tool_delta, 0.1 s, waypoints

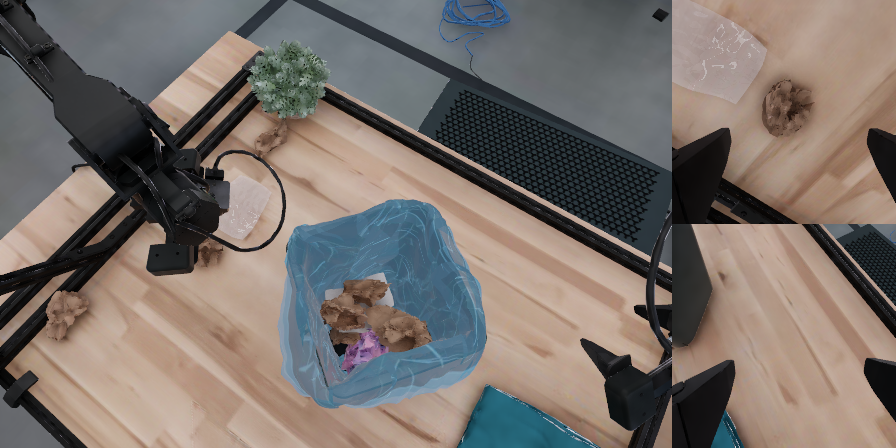R 323 516 94, -32 74 60, 88 0 47, 79. L -224 592 257, 3 100 0, 7 0 -100, 79. Camera 710, -1 91 41, 100 1 0

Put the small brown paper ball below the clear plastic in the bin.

R499501500500500501501 L497498503500499499501
